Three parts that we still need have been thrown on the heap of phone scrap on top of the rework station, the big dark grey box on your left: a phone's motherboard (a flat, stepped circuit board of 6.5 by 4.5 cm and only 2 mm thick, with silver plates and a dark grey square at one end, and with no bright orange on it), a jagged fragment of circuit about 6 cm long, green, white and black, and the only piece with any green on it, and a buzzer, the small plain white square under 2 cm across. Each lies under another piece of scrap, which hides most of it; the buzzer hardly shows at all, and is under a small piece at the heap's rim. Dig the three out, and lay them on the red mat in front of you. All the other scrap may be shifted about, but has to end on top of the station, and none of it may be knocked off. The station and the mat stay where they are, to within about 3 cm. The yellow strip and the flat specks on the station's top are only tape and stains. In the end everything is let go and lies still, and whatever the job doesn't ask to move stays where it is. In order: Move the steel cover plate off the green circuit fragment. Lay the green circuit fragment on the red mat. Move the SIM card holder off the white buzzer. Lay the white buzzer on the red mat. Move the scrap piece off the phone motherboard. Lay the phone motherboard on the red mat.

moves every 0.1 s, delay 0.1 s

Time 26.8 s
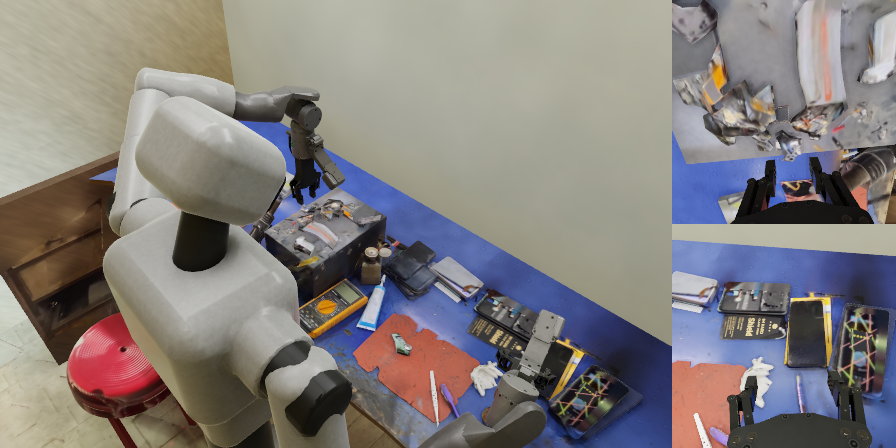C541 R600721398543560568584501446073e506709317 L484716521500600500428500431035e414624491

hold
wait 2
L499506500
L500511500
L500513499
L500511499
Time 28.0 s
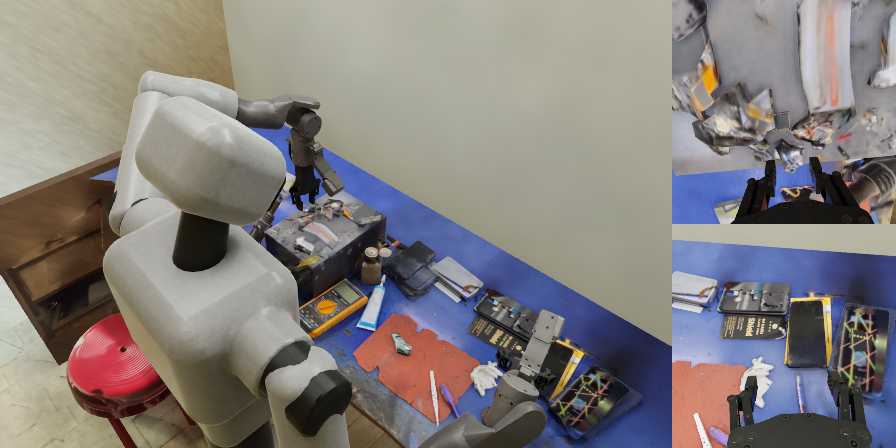C541 R600721398543560568584501446073e506709317 L484722521500600500428500431035e415626491

L501506499e499507502
L501503500e498506501
hold
hold
hold
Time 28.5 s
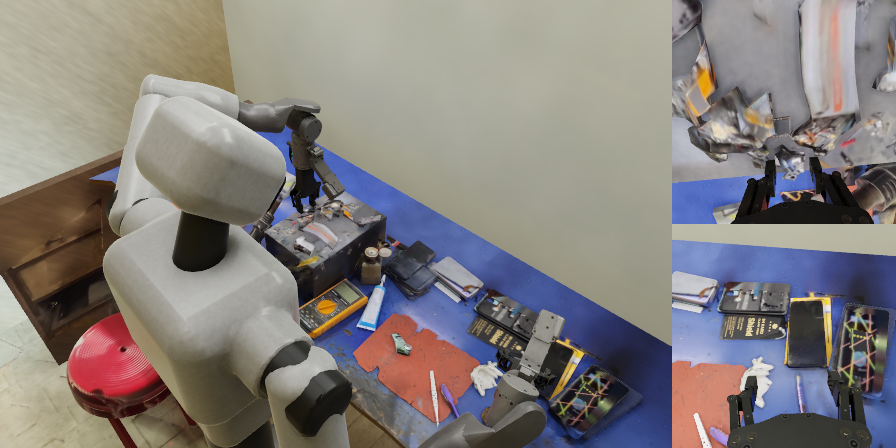C541 R600721398543560568584501446073e506709317 L484724521500600500428500431035e416628492

hold
L500499500500499500494
L500499500500499500494
L500500500500500500488
L500500499500500500488
L500500500500500500488
L500500500500500500488
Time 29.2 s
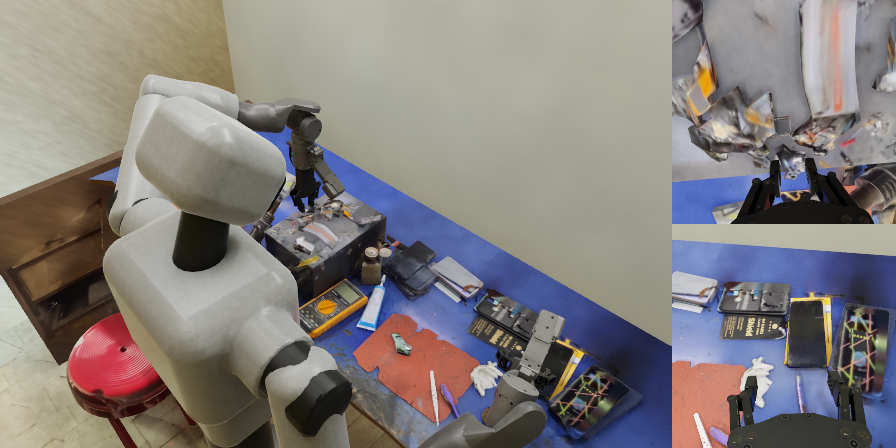C541 R600721398543560568584501446073e506709317 L484724521500600500428500431026e415628492

L500500500500500500494
L500500500500500500494
L500494500500500500494
L500487500500500500504
L501480500
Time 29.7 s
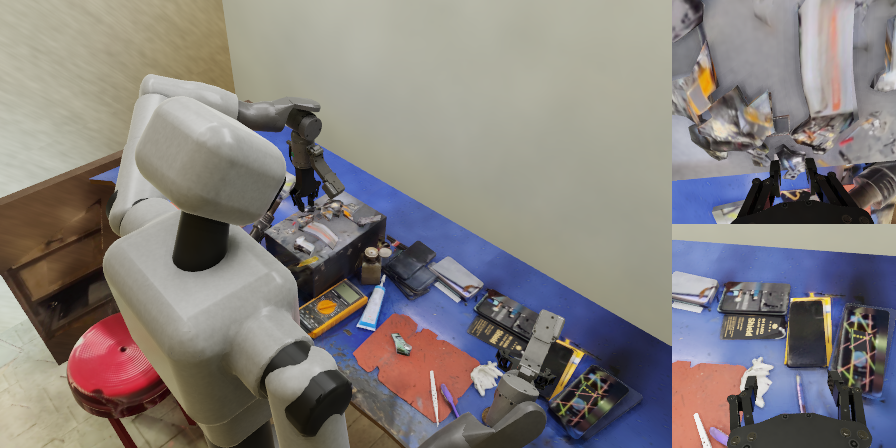C541 R600721398543560568584501446073e506709317 L484723521500600500428500431026e415628492

L501477501
L501484501
L501494501
hold
hold
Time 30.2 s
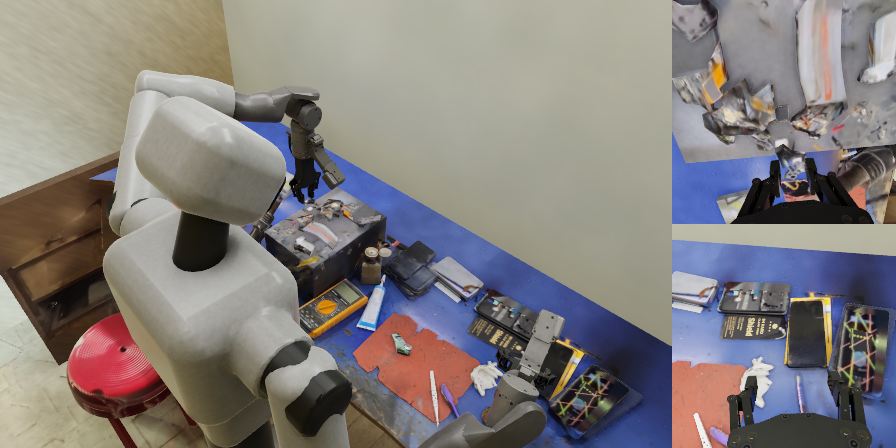C541 R600721398543560568584501446073e506709317 L484716521500600500428500431026e413625491

hold
L494500493500508500500
L488500485500516500500
L485500481499519500500
L485499481499519500500
L485499481500518500500
L485500480500518500500
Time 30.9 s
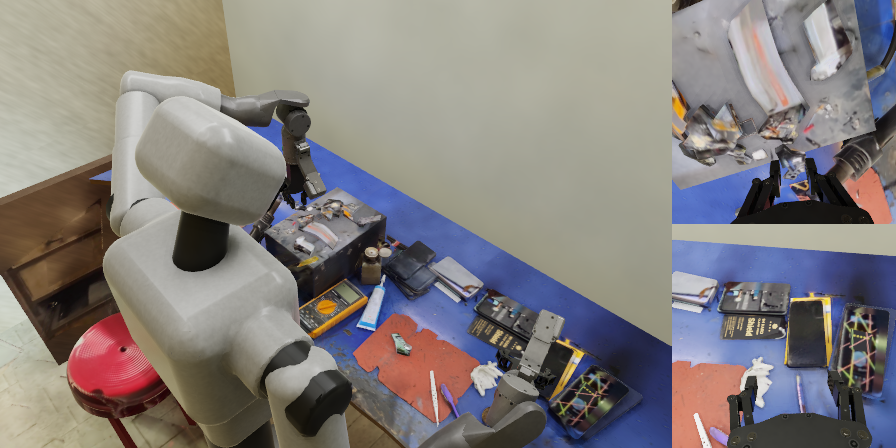C541 R600721398543560568584501446073e506709317 L478716514500600500412500453026e406625490

L485501480500519500500
L485501481500519500500
L487504482499518500500
L489507485499516500500e485512498
L492508490500511500500e489511499
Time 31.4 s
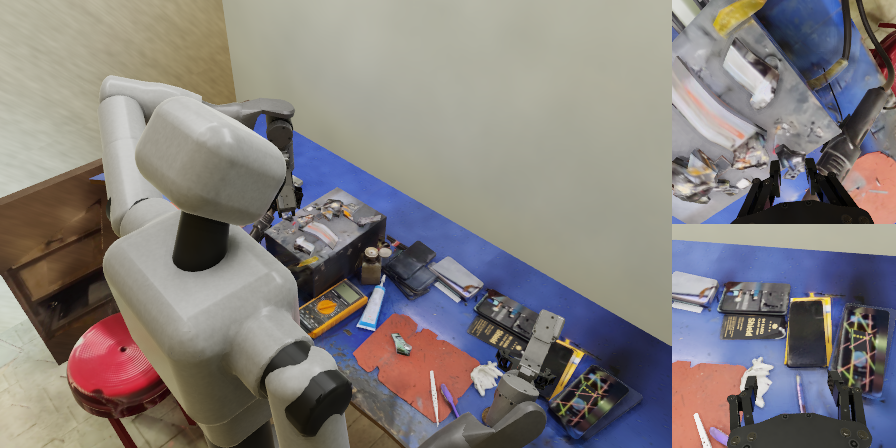C541 R600721398543560568584501446073e506709317 L471717505500600500401500485026e396627488

L496509493499505500500
L499509497
L499510499
L499509499
L499509499500501500500
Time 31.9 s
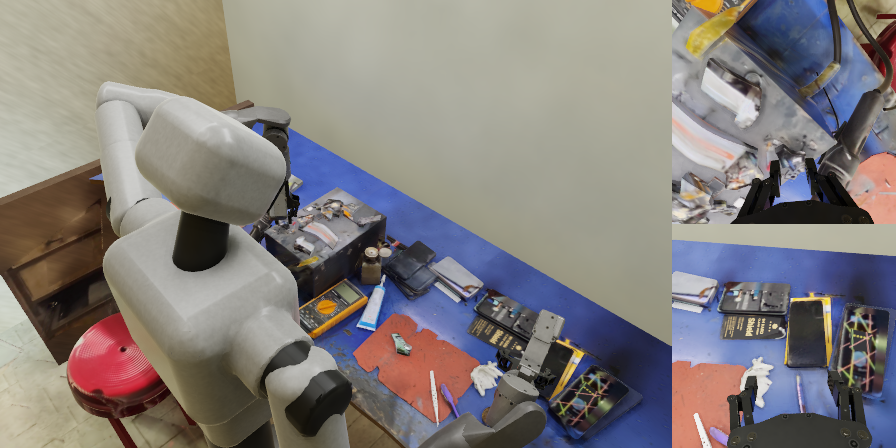C541 R600721398543560568584501446073e506709317 L470721503500600500400500492026e394630488

L499508499
L498508498
L499505499500501500514
L499503499500501501513
L500502499500500500510
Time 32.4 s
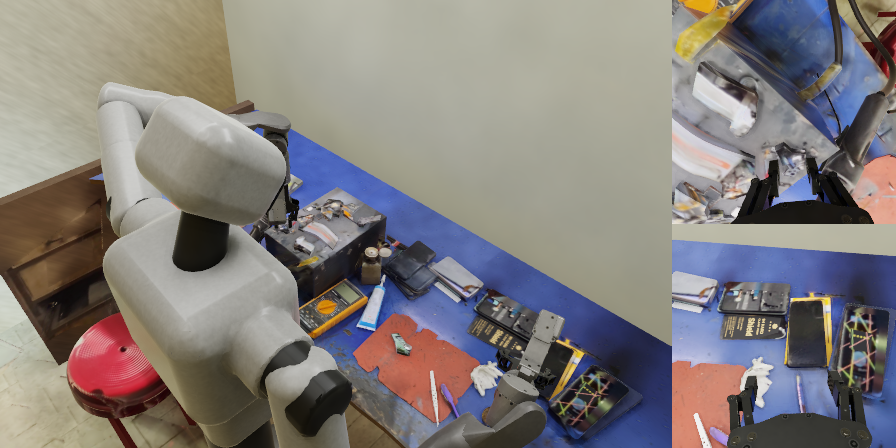C541 R600721398543560568584501446073e506709317 L470724503500600500400500493033e394630488

Le499506501
Le498506500
hold
hold
hold
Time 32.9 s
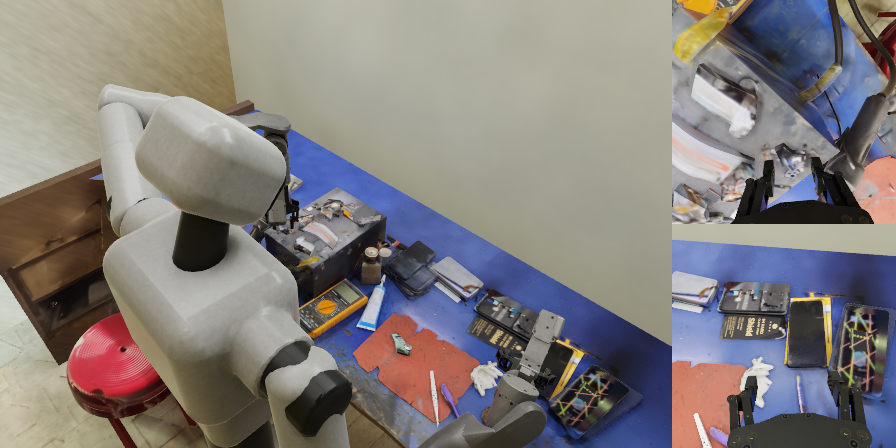C541 R600721398543560568584501446073e506709317 L469725502500600500400500493038e394631488

hold
L500491500
L499481500
L505479506500506500500
L510482511500511500500
L513489516500515500494
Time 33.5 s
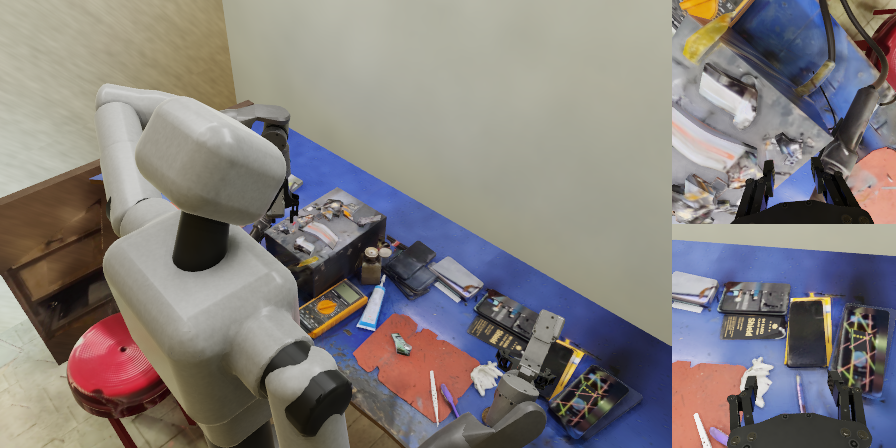C541 R600721398543560568584501446073e506709317 L470719503499600499400499499038e394630488

L514494518500517499494
L514498519501518499489
L514500519501518500492
L514500518500519500495
L514500518500518500500
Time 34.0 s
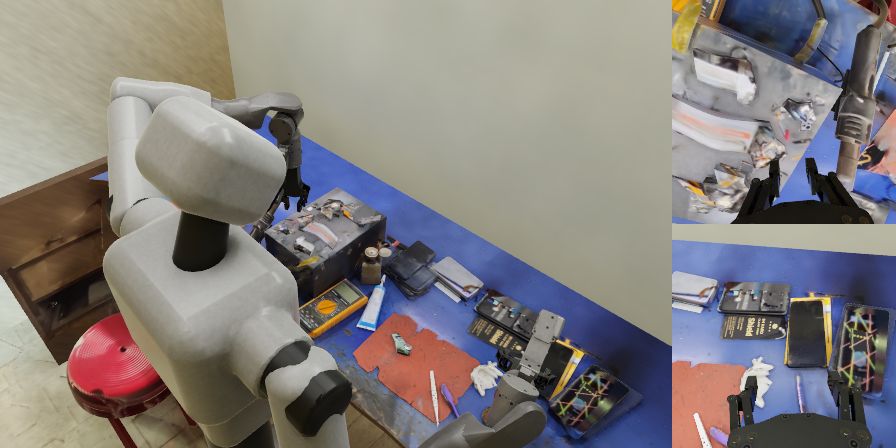C541 R600721398543560568584501446073e506709317 L477716512500600500405500531027e402628490

L509500511500510500500
L508500510500509500500
L509500511500512499500
L509500511500511499500e514496501
L505501506500506500500e509495500
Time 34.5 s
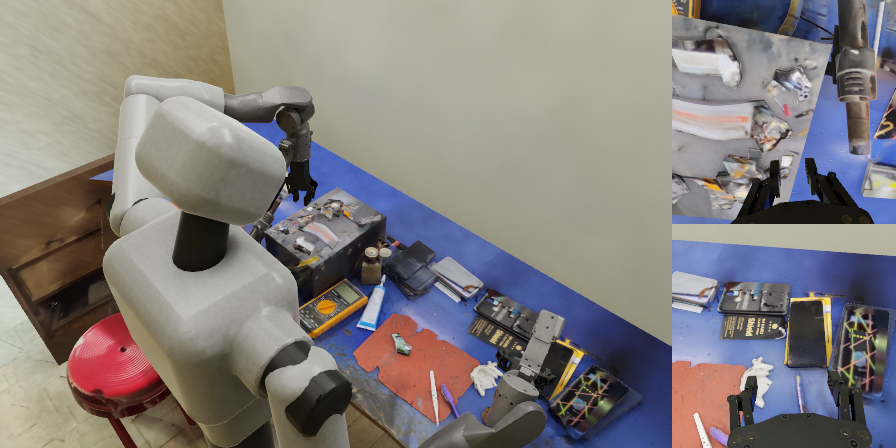C541 R600721398543560568584501446073e506709317 L481716518500600500414500552026e408627491

L503500506500505501500
L504500506500506500500
L505500506500506500500
L505500506500506500500
L506500506500506500500
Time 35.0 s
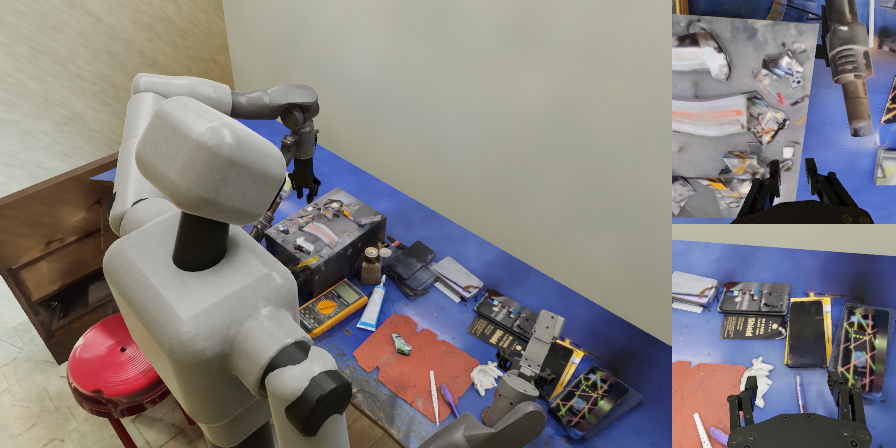C541 R600721398543560568584501446073e506709317 L483716521500600500421500561026e412626491

L505500505500506499500
L504500503500503499500
hold
hold
hold
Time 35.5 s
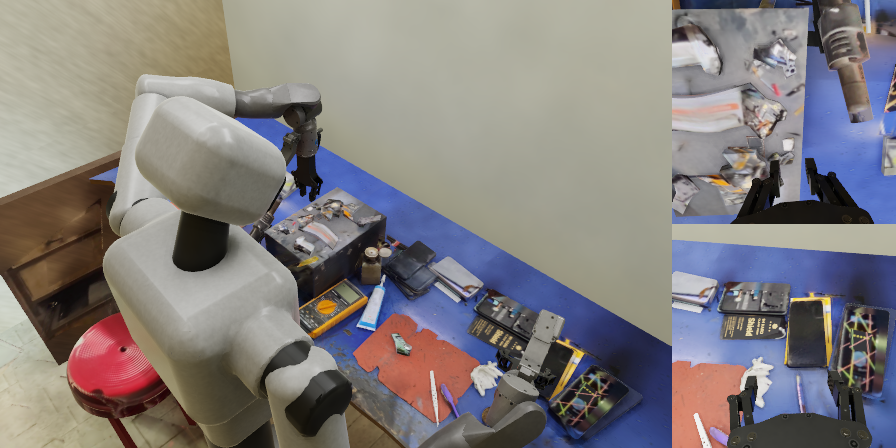C541 R600721398543560568584501446073e506709317 L485716522500600500424500566026e414628491

hold
L500508499
L500515499
L499517499
L499513499
L500507500
L500506500
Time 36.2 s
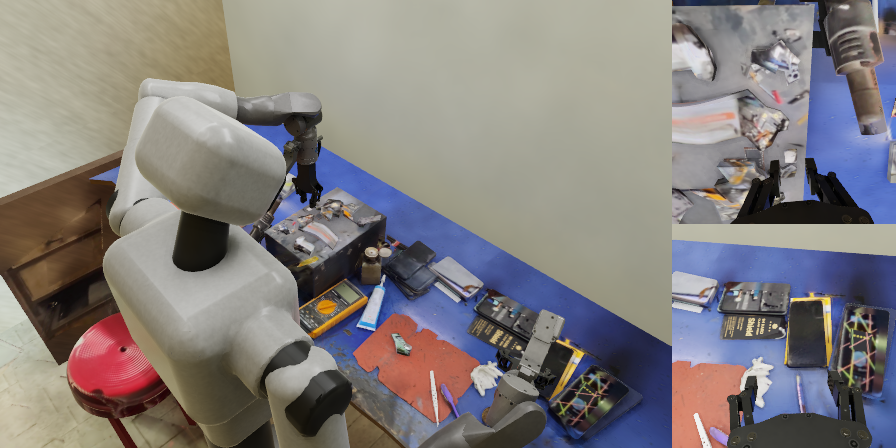C541 R600721398543560568584501446073e506709317 L485722522500600500425500566026e415630492

L500506500
L500508499
L500508500
L500508500
L500505500
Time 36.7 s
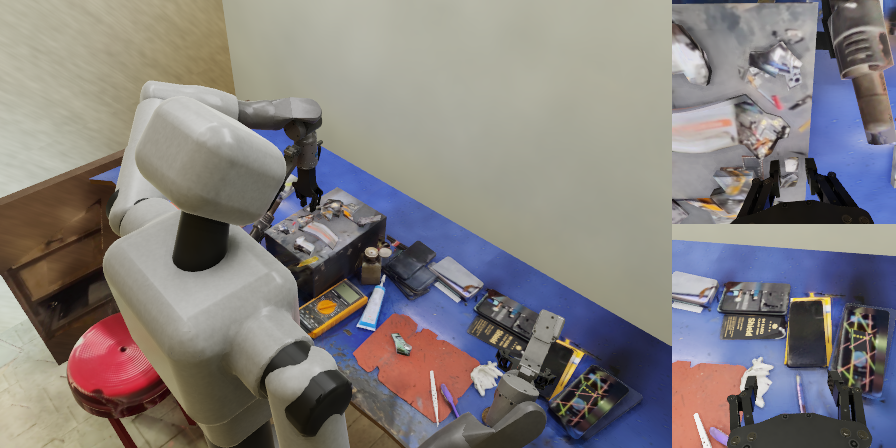C541 R600721398543560568584501446073e506709317 L485725522500600500424500566026e415631492

L500503500
hold
hold
hold
L500501500500500500494
L500501500500500500494
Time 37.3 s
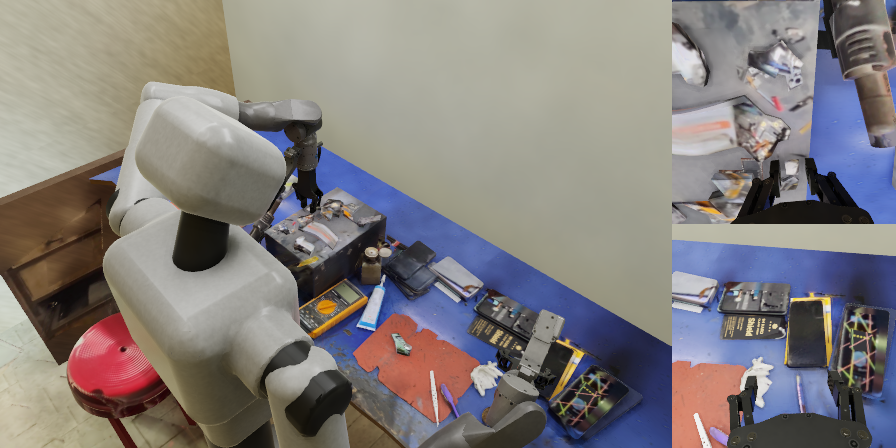C541 R600721398543560568584501446073e506709317 L485726522501600500424500566025e415632492

L500500499500500501488
L500500499499500500489
L499500501500500500490
L499499501500500500493
L500499500500500500495
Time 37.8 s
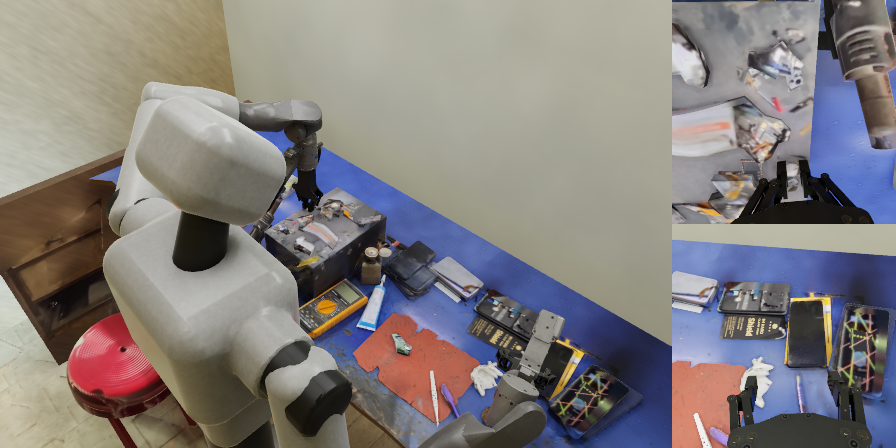C541 R600721398543560568584501446073e506709317 L485727522500600500424500565013e415632492

L500499500500500500495
L500492500500500500504
L500484500
L500475501
L500471501
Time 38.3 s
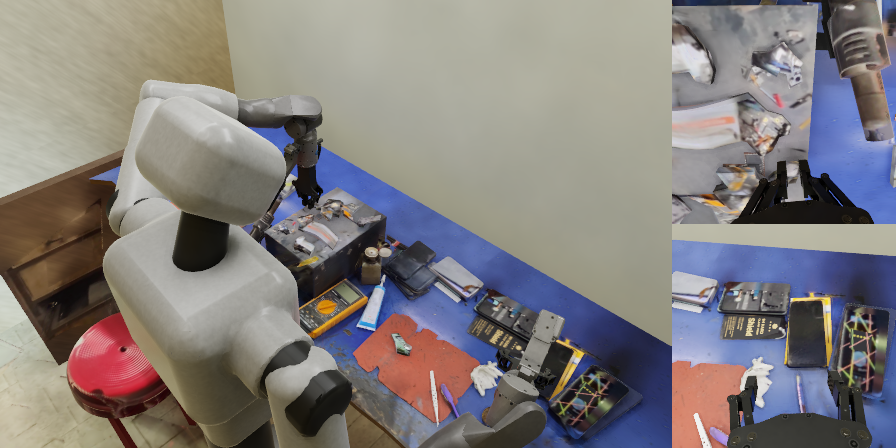C541 R600721398543560568584501446073e506709317 L485722522500600499424500565013e415630492

L500481502
L500493502
hold
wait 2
L506500486
L512500473500501500500
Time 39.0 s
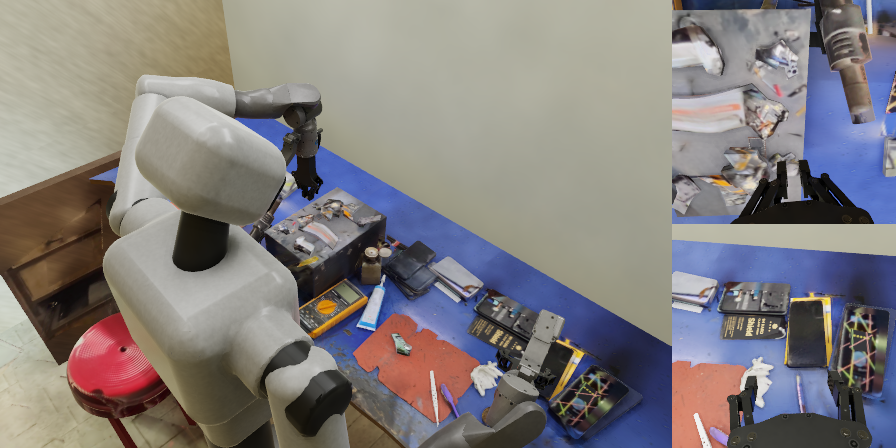C541 R600721398543560568584501446073e506709317 L485716521500600500424500565013e414627491

L511500476
L511500477
L513500472500501500500
L512499474
L512499474
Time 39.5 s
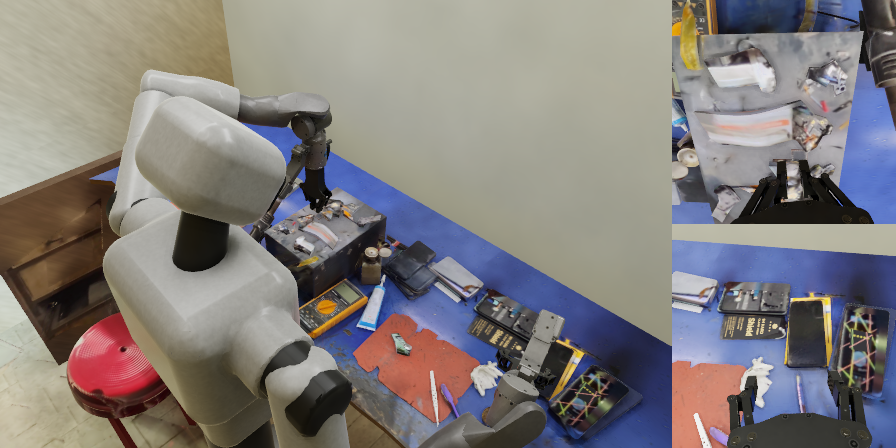C541 R600721398543560568584501446073e506709317 L491716508500600500425501566013e417625491

L515500470501501500500
L513500473
L513499474500502500500
L515499471
L513499474
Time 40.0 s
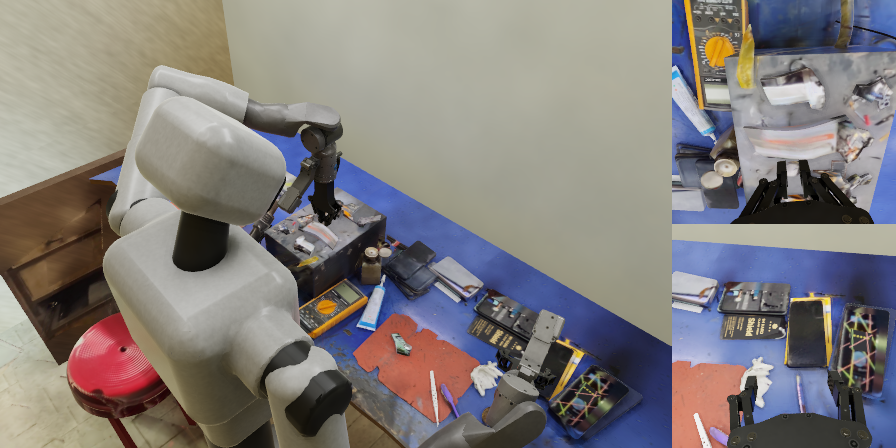C541 R600721398543560568584501446073e506709317 L498717495500600500426500567013e422623490

L512499474500502500500
L515500470e519489495
L513500473e518489494
L512502475500502500500
L514505471
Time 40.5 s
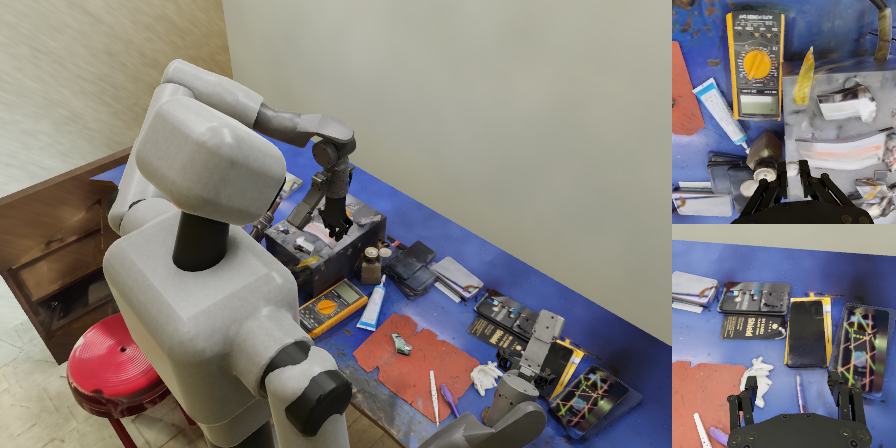C541 R600721398543560568584501446073e506709317 L504717482500600500427500568013e430619489

L513505473
L512508473500502500500
L514511470
L512510473
L511513475
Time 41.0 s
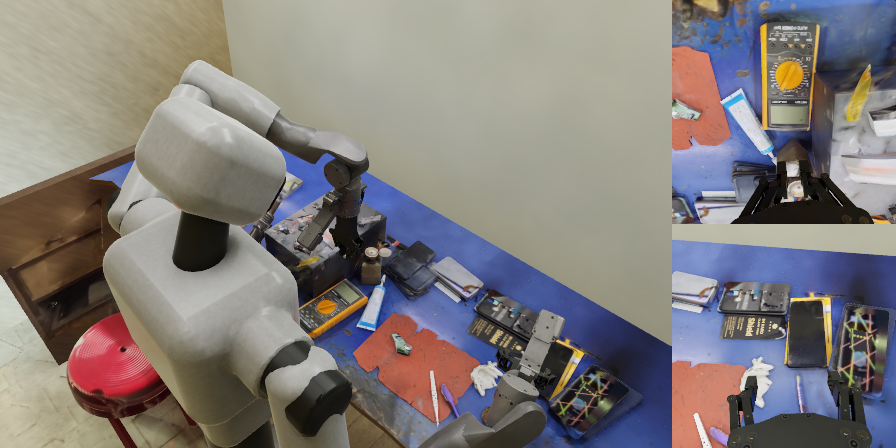C541 R600721398543560568584501446073e506709317 L510720469500600500428500570013e439619486

L513516473499501500500e525502491
L511515475e522501491
L510516478500502500500
L511519475
L510516477
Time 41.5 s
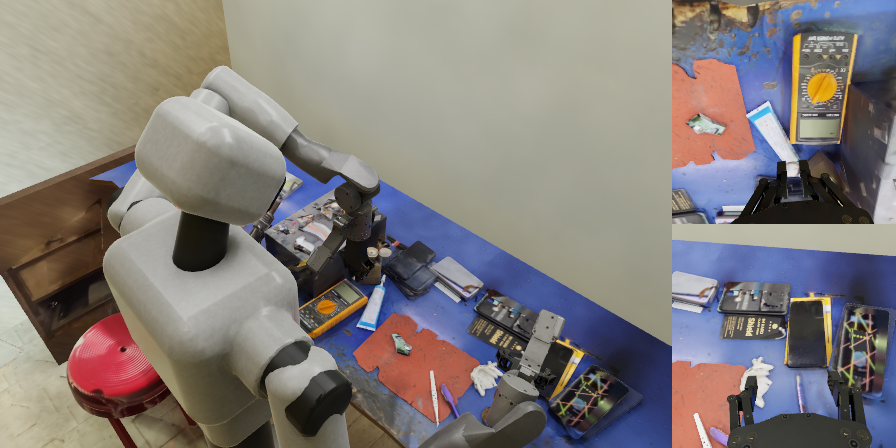C541 R600721398543560568584501446073e506709317 L516727457500600500429500571013e450621483

L511516477
L513519474500501500500
L510516476
L511516476
L513519474499501499500
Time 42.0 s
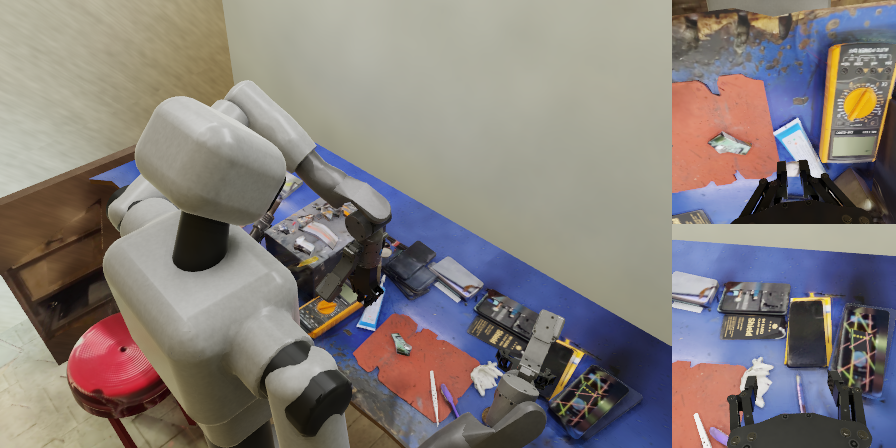C541 R600721398543560568584501446073e506709317 L521735447499600501430499572013e460626478

L510516476
L510517477
L513520475
L510518477500501500500
L509519482e511526493
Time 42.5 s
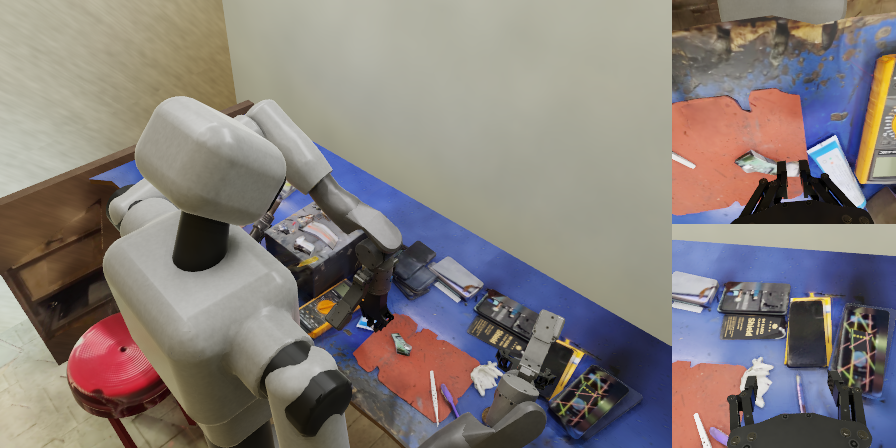C541 R600721398543560568584501446073e506709317 L526744435500600500431500573013e469634472

L508521484500501500500e508529495
L505522482
L504515488
L503513494
L502513498
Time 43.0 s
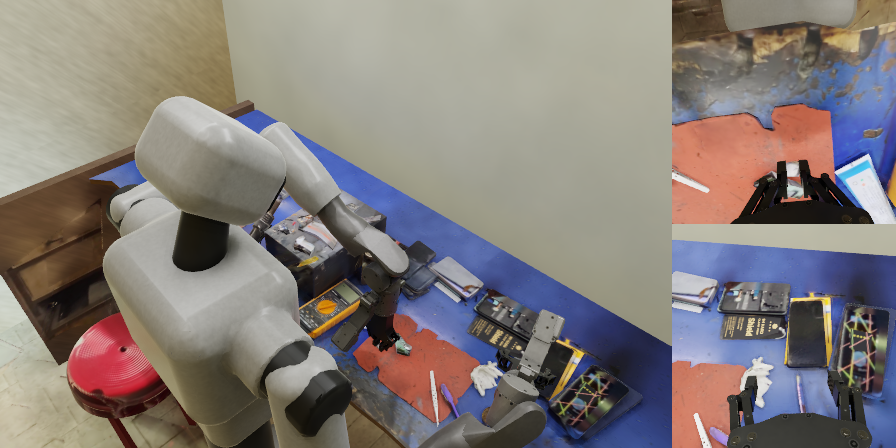C541 R600721398543560568584501446073e506709317 L530753429500600500432499574013e474643469

L501513498e498518502
L500510498e496518503
L499509496
L501507498
L501507498
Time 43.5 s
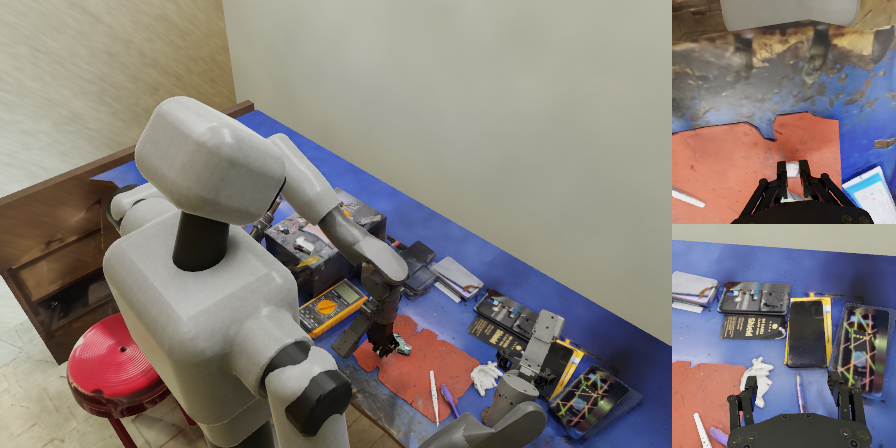C541 R600721398543560568584501446073e506709317 L530758428500600501432499573013e474649469

L501508498
L500506499499501500514e497510502
L500503499499501499513e496510503
L500501498499499500510
L500500498
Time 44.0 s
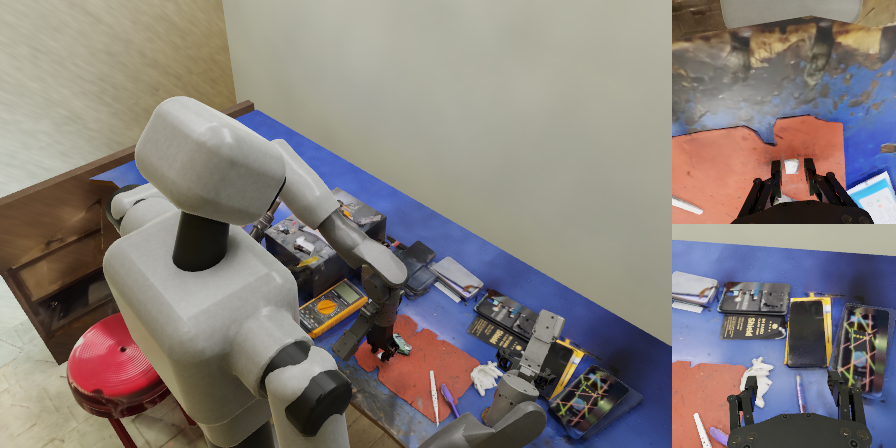C541 R600721398543560568584501446073e506709317 L530760428500600500433500574024e473652469

hold
hold
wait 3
L500490500
L500480500
L500470505
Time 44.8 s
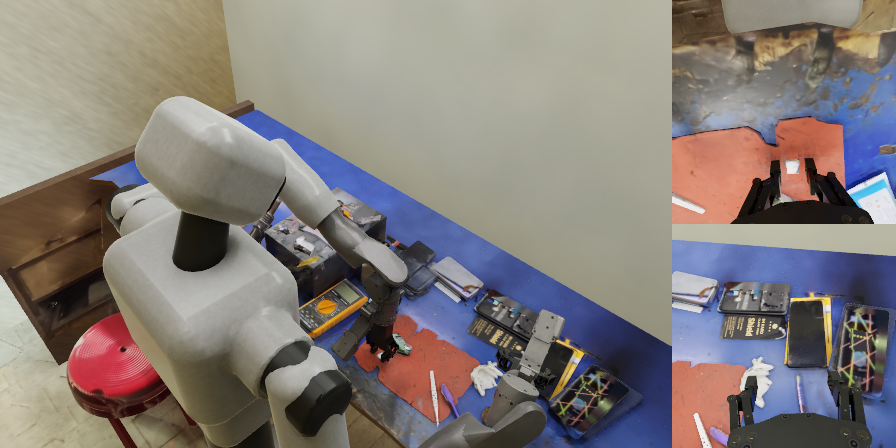C541 R600721398543560568584501446073e506709317 L530758428499600500432500574025e472651470

L499466509
L495464524501501499540
L491463536500501499540
L488465545500500499536
L487468547501500499517
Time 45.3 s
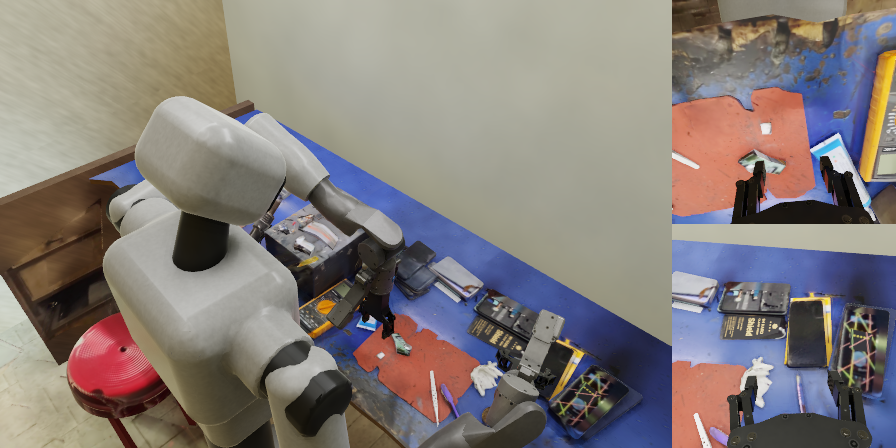C541 R600721398543560568584501446073e506709317 L526742438500600499433500574061e465641477

L486469547501500500507e470468516
L486469546e471468513
L487469549
L486470548
L487476542
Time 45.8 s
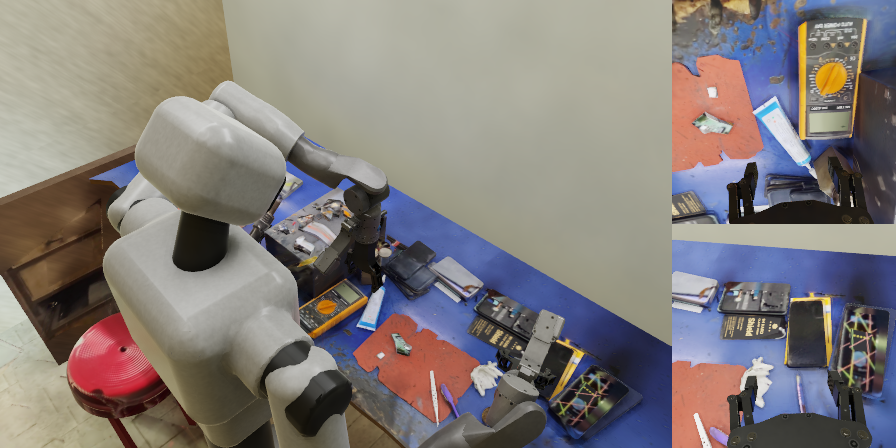C541 R600721398543560568584501446073e506709317 L519727461500600500433500575072e450628485

L489481537e479482503
L492488524e489483499
L493489526
L490490530
L493492526
